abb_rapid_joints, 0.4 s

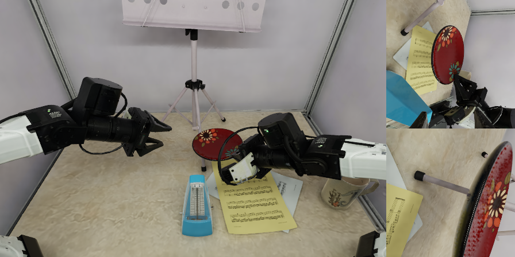R joints 51 74 50 -13 8 -86, 265 -115 194, 61 52 -60, 44 41 80, 4. L joints -46 73 66 -25 12 -83, 250 88 286, 42 -74 -52, 26 -45 85, 42. Camera -181 6 666, 77 1 -64, 0 -100 -1
T_ROB_R: MoveAbsJ [50.6,73.9,49.9,-12.9,7.9,-85.5], vmax, fine, tool0;
T_ROB_R: g_MoveTo 3.9;
T_ROB_L: MoveAbsJ [-46.2,73.1,66.1,-24.9,12.4,-82.7], vmax, fine, tool0;
T_ROB_L: g_MoveTo 42.3;

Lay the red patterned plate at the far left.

T_ROB_R: MoveAbsJ [52.4,75.8,55.1,-10.7,5.4,-86.9], vmax, fine, tool0;
T_ROB_R: g_MoveTo 0.0;
T_ROB_L: g_MoveTo 42.7;
